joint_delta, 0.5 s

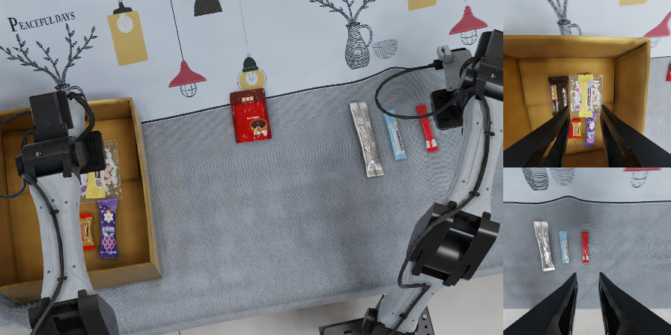R joints -30 114 107 -75 -5 -30, 363 -424 148, 17 0 -99, 0 -100 0, 32. L joints 1 105 97 -64 1 4, 414 233 161, 30 -1 -95, -6 -100 0, 43. Camera 32 3 1419, 23 -4 -97, -19 -98 0

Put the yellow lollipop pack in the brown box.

R500500500500500500501 L504413528426507505501
